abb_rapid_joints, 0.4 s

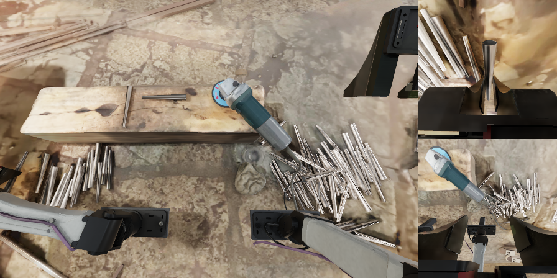R joints -12 85 110 -87 -4 -10, 273 -279 457, 47 -2 -88, -2 -100 1, 87. L joints 75 162 141 -70 -10 -94, 138 732 73, -17 3 -99, 18 98 0, 15. Camera 113 4 703, 27 1 -96, 2 -100 0
T_ROB_R: MoveAbsJ [-11.9,85.4,110.3,-87.4,-4.3,-9.8], vmax, fine, tool0;
T_ROB_R: g_MoveTo 87.0;
T_ROB_L: MoveAbsJ [75.3,161.8,141.0,-70.0,-9.9,-94.3], vmax, fine, tool0;
T_ROB_L: g_MoveTo 14.7;

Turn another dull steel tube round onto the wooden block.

T_ROB_L: MoveAbsJ [75.3,161.5,140.8,-70.5,-9.8,-94.2], vmax, fine, tool0;
T_ROB_L: g_MoveTo 0.0;
